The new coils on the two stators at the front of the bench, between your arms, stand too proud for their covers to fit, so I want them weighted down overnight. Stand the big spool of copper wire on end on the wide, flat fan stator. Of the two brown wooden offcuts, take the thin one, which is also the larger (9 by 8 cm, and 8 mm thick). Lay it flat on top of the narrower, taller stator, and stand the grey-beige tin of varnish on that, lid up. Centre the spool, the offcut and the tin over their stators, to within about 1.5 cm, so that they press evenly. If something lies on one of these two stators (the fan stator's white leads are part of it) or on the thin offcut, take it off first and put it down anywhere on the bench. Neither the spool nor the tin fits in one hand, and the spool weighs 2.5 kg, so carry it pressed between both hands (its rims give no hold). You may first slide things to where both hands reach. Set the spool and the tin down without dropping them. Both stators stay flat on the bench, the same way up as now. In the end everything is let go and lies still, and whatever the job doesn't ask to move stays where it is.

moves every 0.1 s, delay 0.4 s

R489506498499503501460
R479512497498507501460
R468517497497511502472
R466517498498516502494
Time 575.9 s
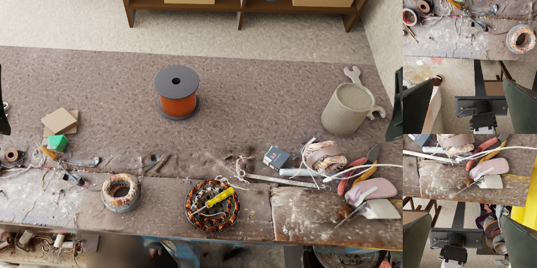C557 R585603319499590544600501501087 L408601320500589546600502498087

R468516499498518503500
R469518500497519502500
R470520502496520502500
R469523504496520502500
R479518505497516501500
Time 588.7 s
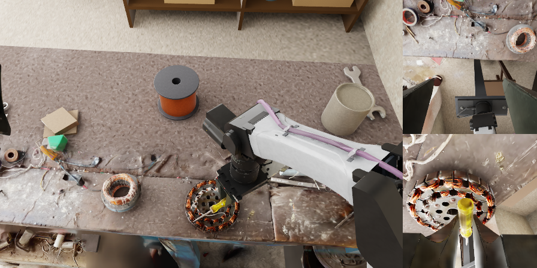C557 R514666313504600495551494414016 L408601320500589546600502498087

hold
hold
hold
R515505498499498499490
R529509497498497499490
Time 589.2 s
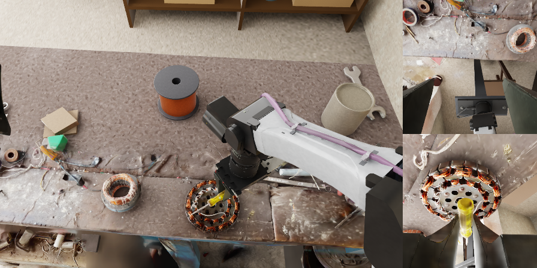C557 R512661315501600499552499414016 L408601320500589546600502498087

R530510494497496498490
R538510496497494498490
R541509495498490499490
R543508495498490499490
R544507495498488500490
R545508494498487500490
R543509493498487499490
R543508492498487500490
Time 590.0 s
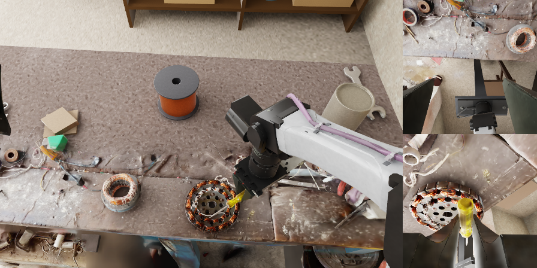C557 R522662315502600498554497416016 L408601320500589546600502498087

R545509492498486500490
R543509492497487500490
R542512492497487500490
R540515492498487500490
R534515491498489500490
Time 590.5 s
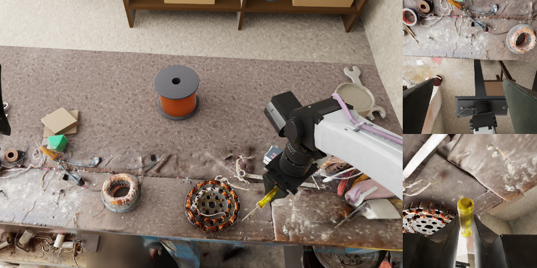C557 R540662315501600498563498423016 L408601320500589546600502498087

R523520492497491500490
R514524493497493500490
R510526493496496500490
R509526490495498499490
R506526490494498499490
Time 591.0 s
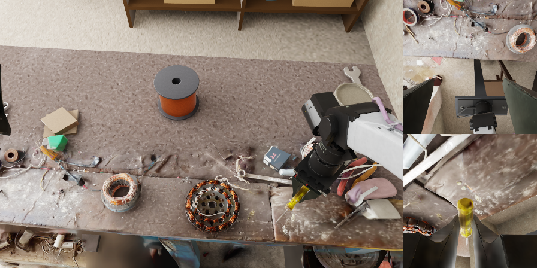C557 R555664315501600499571499430016 L408601320500589546600502498087

R505525490495499499490
R504524491495499499490
R504524491495499499490
R504521490495499499490
R504521489495499499490
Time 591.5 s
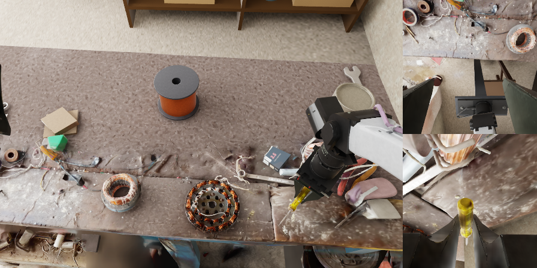C557 R557669317500600502574501433016 L408601320500589546600502498087

R504521490495499499490
R504519490495499499490
R504518488494499499490
R504516488494499499490
R504516488494499499490
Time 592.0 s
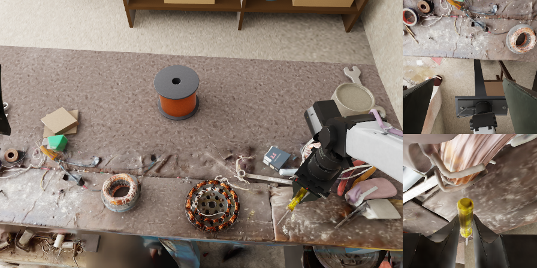C557 R557672318500600504574502433016 L408601320500589546600502498087

R504516488494500499490
R504516488494500499490
R503514487494499500490
R501513487494499501490
R499511487493500502490
R498511487493501502490
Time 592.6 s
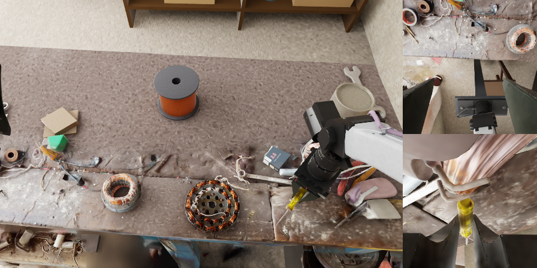C557 R557673319501600504574502433016 L408601320500589546600502498087

R498510487494501503490
R497510488494501503490
R497510487493501503490
R499511487496501500490 L503503503501502499460
R500512488499501496490 L506506507502503499460
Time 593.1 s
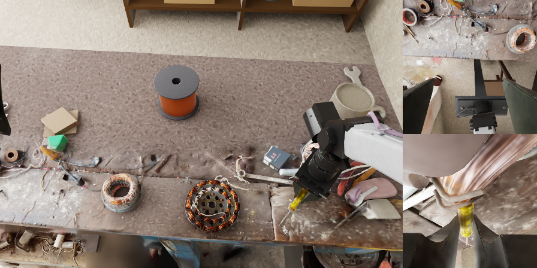C557 R559674319504600505575501434016 L408601320500589546600502498087

R502512486501501493490 L509508510503505498460
R502510485502502492490 L511507509504506497460
R502509485500501492523 L517510516507509496460
R503507487498501493523 L522513524509511494480
R504506489497501495518 L522512521508511494500
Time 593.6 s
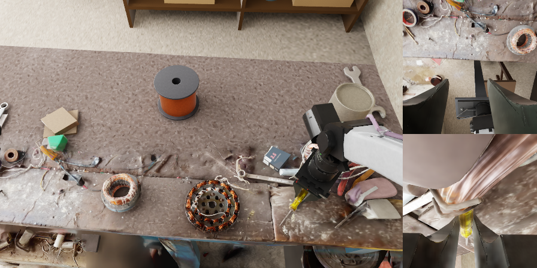C557 R560675319506600508575500434016 L408602321500589546600502498048

R507497492498501495500 L522516521506511494500
R506487496499501496500 L523518524506512493500
R505479501500501496500 L523520525505512493500
R499466512507499495500 L524524526504512493500
R495454520512496494500 L524529528503512493500
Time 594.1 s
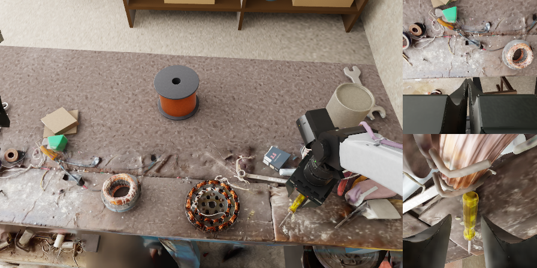C557 R558676318509599512575501433037 L411610330507585553599498490000

R492445524517495493500 L524532528502512492500
R491458530517494495462 L525530528503513492500
R491475532515493497462 L527528528505514492500
R493487527511493498483 L526523523505513493500
R488492532512490500500 L526524523504513493500
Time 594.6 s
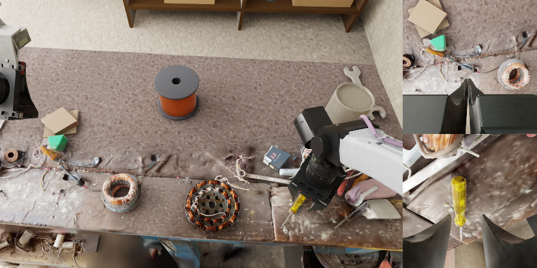C557 R558670315515599508576493436038 L417619342518579559597494479000

R483495538513487501500 L526524526505513492500
R482495536511487501500 L525523523505512493500
R481493536512486501500 L526525521504513492500
R479490540514485502500 L527525524505514492500
R479488537513486502500 L525523522505513493500
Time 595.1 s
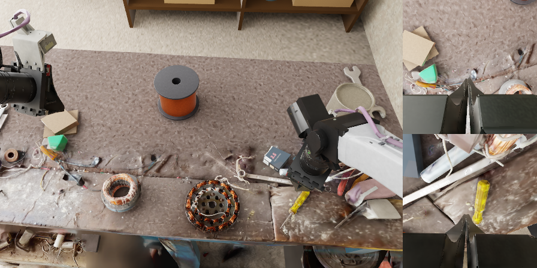C557 R555665323515596522582500443000 L423629355531572563594490466000

R478488536513486503500 L526525521504513493500
R476489539514485503500 L527523524506514493500
R478488536513486503500 L526520522506513493500
R477488535512485503500 L526518525506513493500
R476487538513484503500 L527512530509514493500
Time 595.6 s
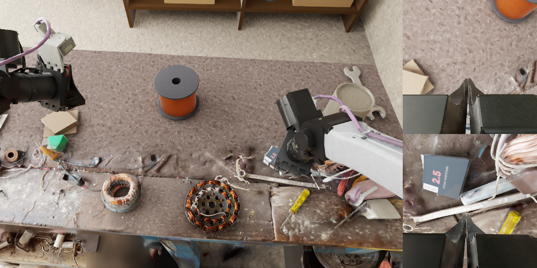C557 R549668335509593537590508457000 L429638366543563565588487455000

R476487537513485503500 L525508530509513493500
R476487537513484503500 L526507531510513493500
R475487538514484504500 L527508532511514493500
R476486536513485503500 L526509528509513494500
R478486536513485503500 L527514526507514493500
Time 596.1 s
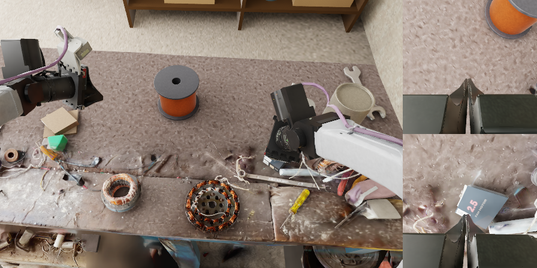C557 R543669347499586550595516474000 L435648378554554564581486444000

R478486540514484503500 L527514529509514493500
R480485538513486504500 L525511527509513493500
R480485538513485504500 L528514525508513493500
R480485540514485504500 L530513527508514492500
R483484539514486503500 L529511524507513493500
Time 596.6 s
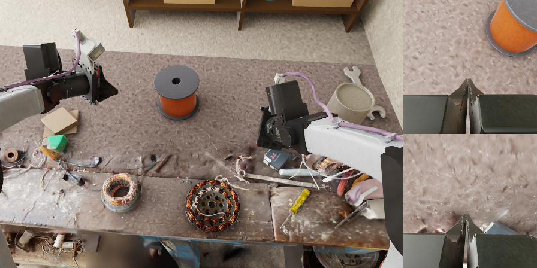C557 R537670359488578561598520493000 L441655390565543563573487433000

R482485538514486503500 L533512521506513493500
R480485540515485504500 L537510522507514492500
R481484537513486504500 L536506519507513493500
R481485536513485503500 L541507514506513493500
R479483539515484504500 L544505513507513492500
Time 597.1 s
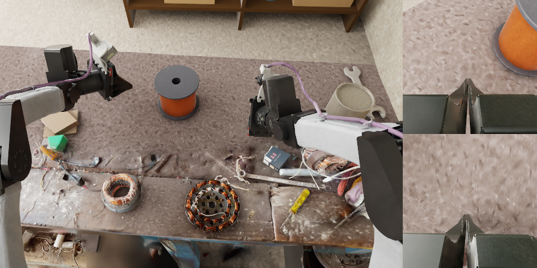C557 R530671371474569568596523513000 L447664402575532558564490424000

R480482537515485504500 L542502512506512493500
R479484537515484504500 L544505508504513493500
R476484541516482504500 L544504509505513493500
R480483534514485503500 L535503505504510494500
R477485532514484503500 L528504500502509495500
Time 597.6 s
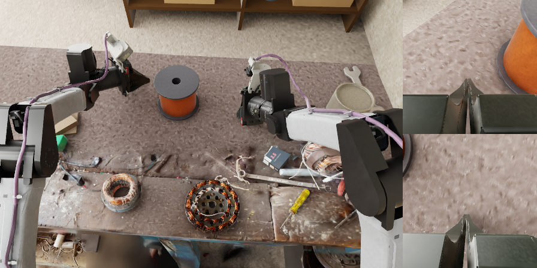C557 R524672383460558571592523532000 L460668411583521551553495415000

R474486534516483504500 L523502500501507496500
R477487529513486504500 L517499500501506497500
R473489524513485503500 L516493488500511497500
R467491524514484503500 L515485478499516496500
R469492521513485503500 L514483477500516496500
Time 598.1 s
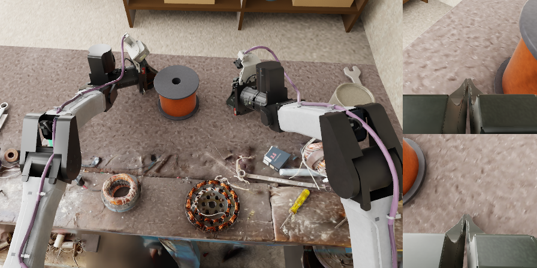C557 R516673396446546571584519551000 L472670416589513543544498410000

R466495518512484503500 L511484483500513497500
R458499516513482503500 L509486489501508498500
R461499511511483502500 L507485493502506499500
R461503507510483502500 L506485496502504499500
R462506507509483501500 L506485497502504499500
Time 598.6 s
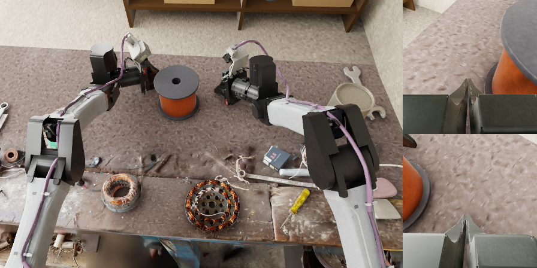C557 R508673406434534568574514565000 L474669413593510535535497406000

R467507505508486501500 L506485497503503499500
R473508501505488501500 L506485498503503499500
R478500492502489501500 L505488499503502499500
R480493487501489502500 L504488500
R481488484500489502500 L503489501
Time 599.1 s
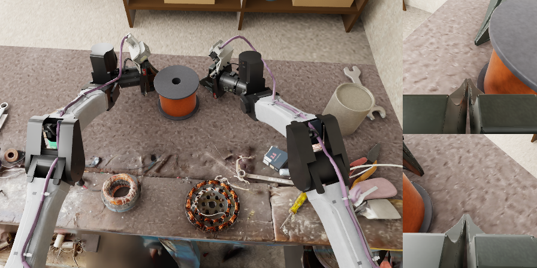C557 R496673415422520559560503580000 L475669411595509530530494405000

R481484485500489503500 L501491501
R483481486501490503500 L500492501
R483479488501491503500 L500494501
R484477489501492503500 L500497501
R486474491502493503500
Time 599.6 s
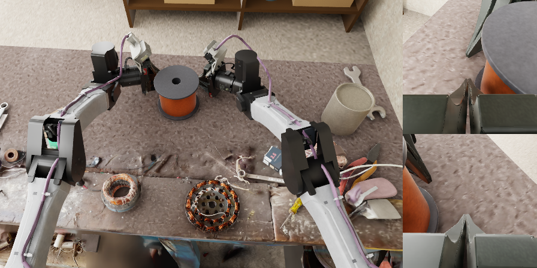C557 R492673414416518552553501585000 L477667410596508527528496404000

R486471492502493503500
R486469492502493503500
R487468494503494503500 L499502500
R488469495504495504500
R488469496504496503500
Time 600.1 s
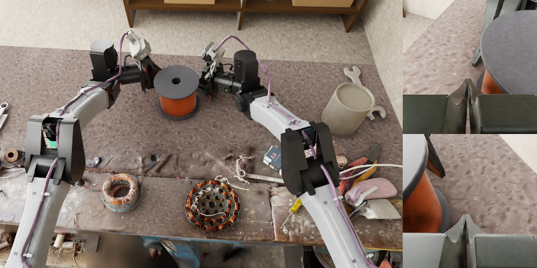C557 R490673411413517546547503588000 L477665410596508528528497404000

R489470497504496503500
R490470498504497503500
R491470498504497503500
R492470499504498503500
R494471501504498503500 L500502500
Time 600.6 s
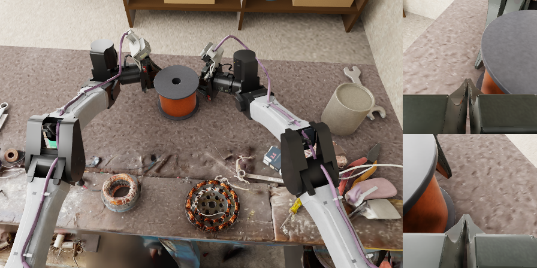C557 R489672410411517543544504590000 L477665410596508528528497404000

R497473503504499502500
R497477502503499502500 L500502500
R499488501
R500498500
R500505499
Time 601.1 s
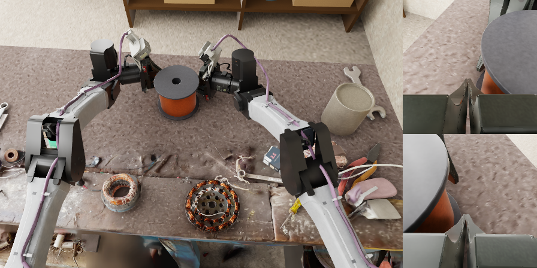C557 R487670409410516541542504591000 L477665410596507528528497404000

R500505499
R501505499
R500505499
R500505499
R500505499
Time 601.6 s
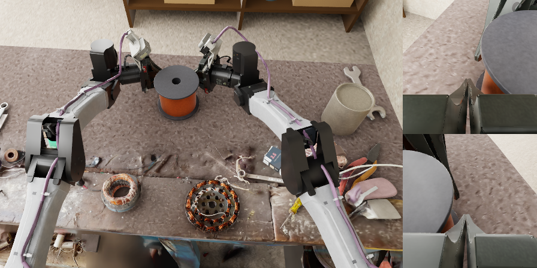C557 R486664410410513541541502591000 L477665410596507528528497404000

R501505500
R500505499
R500504500
R500504500
R500503500
R500503500
R500503500
R500503500
R497503497500499500500 L502501496498502500500
R494503493499497500500 L504501492498504499500
R491503489498495500500 L506501488497506499500
R488503486498493501500 L509500484496508498500
R484502481497491501500 L511497481497511498500
R480502476496489502500 L513496476495513497500
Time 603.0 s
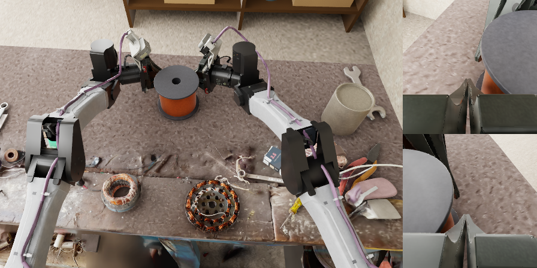C557 R486664410410513541542502591000 L477665410596508528528497404000

R476502471496487502500 L516495471494516497500
R473502467495484502500 L518495466493519496500
R472503461496480502500 L517497460493516497500
R471502456496477503500 L516498454493513497500
R470503447495471503500 L516500445492509497500
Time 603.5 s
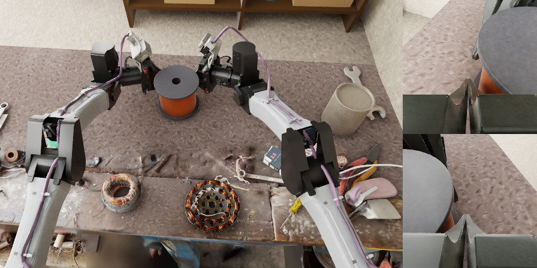C557 R486664410410513541542503591000 L477666410596508527527496404000

R471504443495469503500 L517501442492508497500
R472504446495471502500 L521501446490511497500
R475504447494473503500 L525501449490511497500
R477502449494474503500 L527500451492511497500
R477504448493474503500 L528500452491512497500
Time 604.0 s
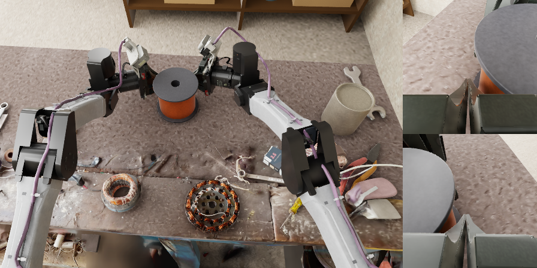C557 R485664406406513533534504594000 L475666406593507535535499406000

R478503449493474503500 L530500455492513497500
R479503451493475503500 L531500456493513496500
R479502450492475503500 L531500456493513496500
R479502452492477503500 L532501458492515496500
R480501453492477503500 L532500459492516497500
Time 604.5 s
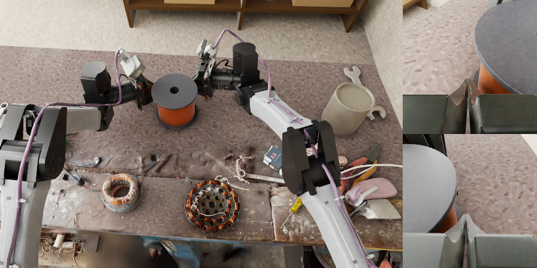C557 R484664401403512521521503598000 L472667399589509546546498411000

R480502452492477504500 L533500459493516497500
R480501454492477504500 L533500460493517496500
R480502455491479503500 L534500463494518496500
R480501458492480503500 L534500465493518496500
R480501458492480504500 L534500465493519496500
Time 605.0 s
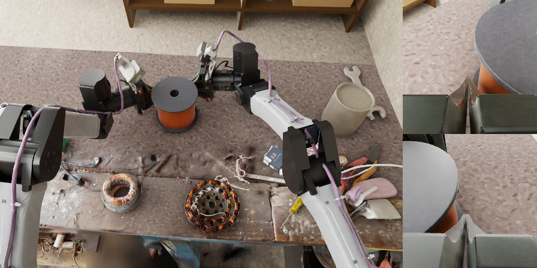C557 R484665398402513515516503599000 L471667396585509551552498414000

R480501458492480504500 L534500465494519496500
R480502458491480504500 L534500465494519496500
R480502458491480503500 L534500465494519496500
R480502458491480503500 L534500465494519496500
R480501458492481504500 L534500465494519496500
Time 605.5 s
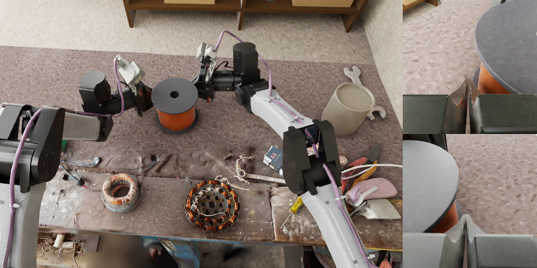C557 R484665397402513513513503599000 L471667395584509553553498415000

R480501459492481504500 L534500465494519497500
R480503458491481504500 L534500465494519497500
R479502458491481504500 L534500465494519497500
R480502458490481503500 L534500466494519497500
R480503455490479503500 L534501461494517497500
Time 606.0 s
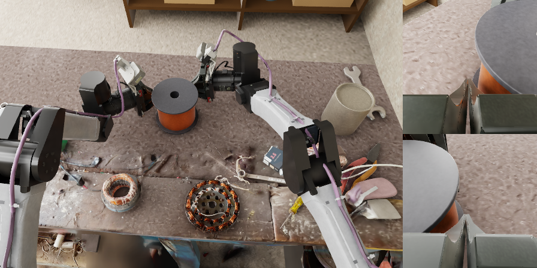C557 R484665397402513512513503599000 L471667395584509553553498415000

R479502451491477504500 L534501457493515497500
R479501446492473504500 L534503451493512498500
R480502443492471504500 L534503447493510498500
R484503436492473505500 L538504442492512499500
R487504432494476506500 L541506438491515499500
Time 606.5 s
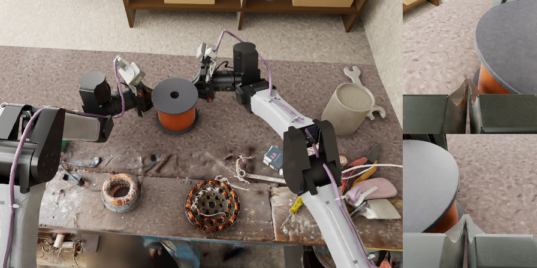C557 R484665397402513512512503599000 L471667395584509554554498416000

R491508425491480504500 L545506436492518499500
R489507433488481503500 L544506444493519498500
R489508430487480503500 L546506442493521498500
R490507428488481503500 L547504438492521498500
R488506432488481503500 L545504442492521497500
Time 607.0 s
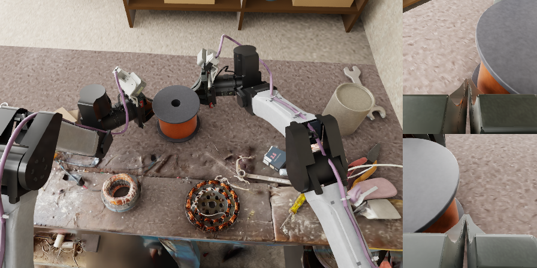C557 R484665389401512503503501600000 L471667385577513562563498423000

R489505429488480503500 L547504439492522497500
R490504429489481503500 L548503437492522497500
R488504434488481502500 L547503441492523497500
R488503435488481503500 L547502441492523496500
R488502439490482503500 L546501443493523495500
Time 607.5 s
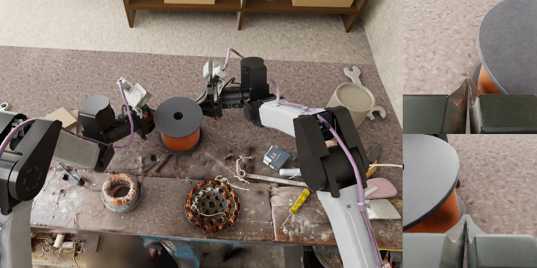C557 R488665379401512503503501600000 L473667376575516564565498424000

R488502437490482503500 L547501440493524495500
R488501440490482503500 L546499443493524495500
R487500442491482503500 L546499445494524495500
R487500444491482503500 L546498447494524495500
R486500446492483504500 L545498448494524495500
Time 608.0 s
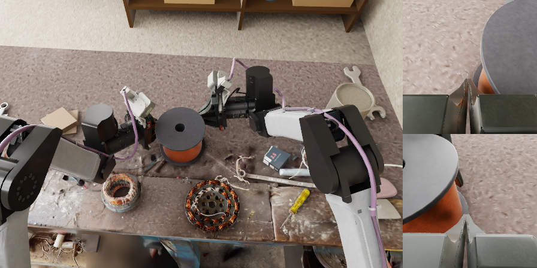C557 R491665371401513502502503600000 L475668369575519564565498424000

R486499447492483504500 L545497449494524494500
R486499450491483503500 L544497451494524494500
R486498450490483503500 L544497452494524494500
R486498450491483503500 L544496452494524494500
R485498452491483503500 L544496453494524494500
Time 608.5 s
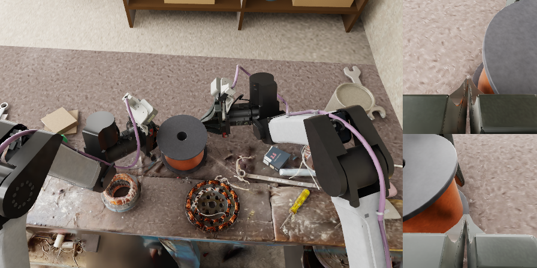C557 R492665365401512502502503600000 L477668364574520564565498424000

R484498454491483503500 L543496456495524494500
R484497456492483503500 L542496458495524494500
R484497456492483503500 L542496458495524494500
R484497457492483504500 L542496458495524494500
R484497457492483504500 L542496458495524494500
